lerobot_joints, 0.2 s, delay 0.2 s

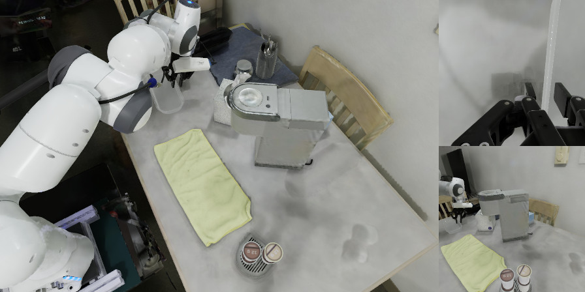R joints 19 65 28 -61 -17 112 -41, 561 457 29, -24 4 -97, -96 14 25, 29. Camera 291 -336 888, 27 44 -86, 86 -51 0
{"j1.pos": 19.4, "j2.pos": 65.3, "j3.pos": 27.9, "j4.pos": -60.8, "j5.pos": -16.9, "j6.pos": 112.3, "j7.pos": -40.9, "grip.pos": 33}

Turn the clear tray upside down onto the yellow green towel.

{"j1.pos": 19.6, "j2.pos": 65.3, "j3.pos": 27.8, "j4.pos": -60.4, "j5.pos": -16.8, "j6.pos": 111.6, "j7.pos": -40.8, "grip.pos": 0}
